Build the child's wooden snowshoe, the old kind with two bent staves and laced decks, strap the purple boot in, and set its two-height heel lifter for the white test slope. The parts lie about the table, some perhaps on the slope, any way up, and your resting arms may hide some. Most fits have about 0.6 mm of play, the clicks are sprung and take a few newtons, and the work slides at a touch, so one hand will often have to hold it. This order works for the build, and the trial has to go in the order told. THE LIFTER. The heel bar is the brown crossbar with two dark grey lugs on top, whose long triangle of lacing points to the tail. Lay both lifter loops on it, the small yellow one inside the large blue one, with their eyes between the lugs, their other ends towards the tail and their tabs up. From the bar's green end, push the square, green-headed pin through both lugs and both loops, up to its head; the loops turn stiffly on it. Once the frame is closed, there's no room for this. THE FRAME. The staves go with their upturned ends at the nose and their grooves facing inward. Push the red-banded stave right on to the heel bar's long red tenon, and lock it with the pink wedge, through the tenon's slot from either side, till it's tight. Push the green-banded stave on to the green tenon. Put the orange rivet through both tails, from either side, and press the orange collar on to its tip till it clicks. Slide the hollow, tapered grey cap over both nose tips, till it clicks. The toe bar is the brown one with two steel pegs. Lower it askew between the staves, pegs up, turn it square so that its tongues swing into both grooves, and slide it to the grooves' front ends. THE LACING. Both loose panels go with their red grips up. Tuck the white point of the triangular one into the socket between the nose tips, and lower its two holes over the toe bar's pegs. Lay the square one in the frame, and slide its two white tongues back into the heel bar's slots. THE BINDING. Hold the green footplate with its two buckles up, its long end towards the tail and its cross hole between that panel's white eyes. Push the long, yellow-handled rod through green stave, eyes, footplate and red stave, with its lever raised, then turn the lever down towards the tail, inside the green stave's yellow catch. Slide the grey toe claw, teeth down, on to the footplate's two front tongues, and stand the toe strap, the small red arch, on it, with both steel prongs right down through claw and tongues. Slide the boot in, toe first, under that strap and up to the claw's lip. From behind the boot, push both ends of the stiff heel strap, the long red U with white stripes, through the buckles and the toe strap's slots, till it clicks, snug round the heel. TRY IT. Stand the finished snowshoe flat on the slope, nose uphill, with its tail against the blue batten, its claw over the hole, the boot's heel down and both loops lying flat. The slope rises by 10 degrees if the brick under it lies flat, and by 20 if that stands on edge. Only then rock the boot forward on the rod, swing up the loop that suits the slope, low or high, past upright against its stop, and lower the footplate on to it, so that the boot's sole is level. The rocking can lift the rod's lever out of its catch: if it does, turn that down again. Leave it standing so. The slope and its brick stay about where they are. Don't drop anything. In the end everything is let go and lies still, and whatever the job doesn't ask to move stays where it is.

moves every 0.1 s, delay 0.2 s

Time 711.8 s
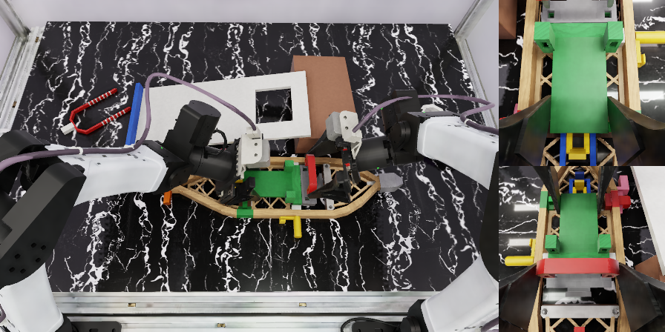C563 R532664326407538499500501600082 L510675326587550499499501400058

R501497503502500503490
R501496504502500502490
R501496503
R501496504
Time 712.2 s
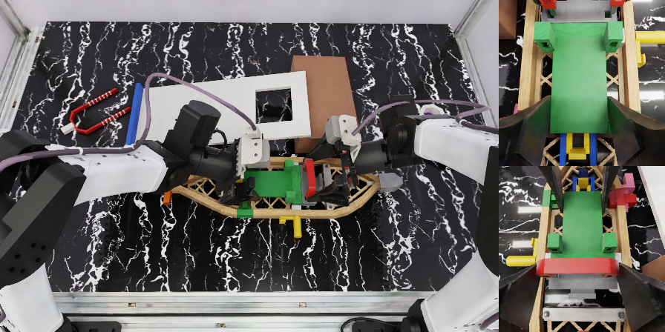C563 R531666325407536498499502600082 L510675326587550499499501400058

R501496504
R502496504
R502497503
R501497503
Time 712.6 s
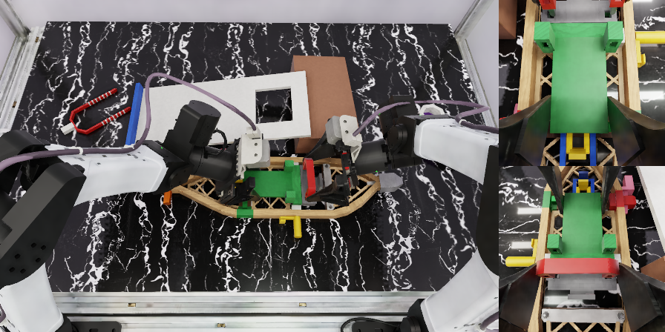C563 R531666325406535498499502600082 L510675326587550499499501400058

R500497502
R499498502
R500498502
R500498502
R500498501
hold
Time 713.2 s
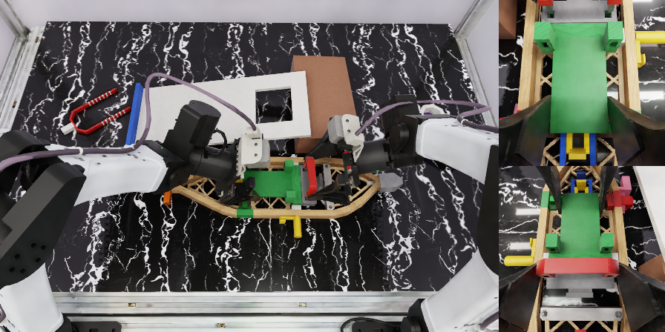C563 R532665326406535499499501600082 L510675326587550499499501400058

hold
hold
R500502500
R501503500
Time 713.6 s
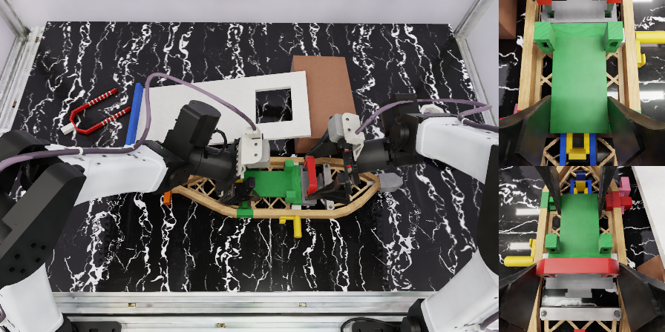C563 R532665326406535499499501600082 L510675326587550499499501400058

R501504500
R501506500
R501507500
R501508500
R501507500
R501505500
